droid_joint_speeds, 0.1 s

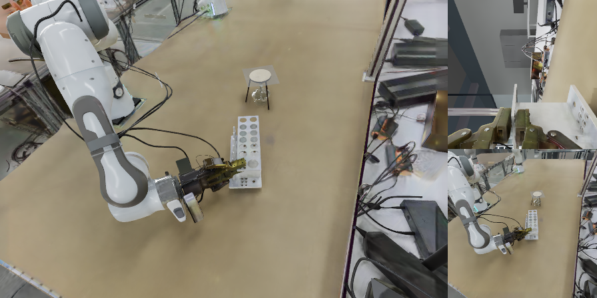R joints -39 49 -1 -100 97 93 -57, 675 -192 126, 72 69 1, 0 1 -100, 4. Camera 884 -595 724, -35 56 -75, 90 41 -12

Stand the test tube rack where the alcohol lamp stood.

[0.06, -0.30, 0.04, -0.54, 0.07, 0.08, -0.26, 1.00]
